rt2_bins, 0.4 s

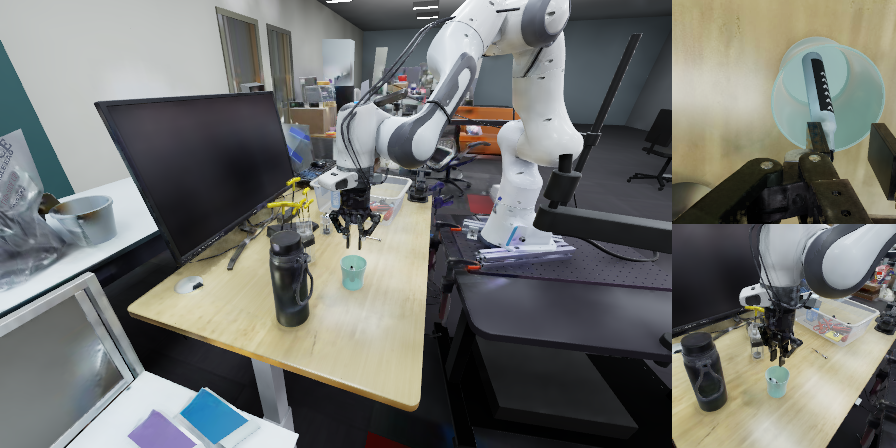R 501 290 144, -2 3 -100, -100 9 2, 27. Camera 452 903 531, 14 -87 -47, -99 -16 0

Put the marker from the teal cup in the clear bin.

0 128 129 120 128 129 128 177
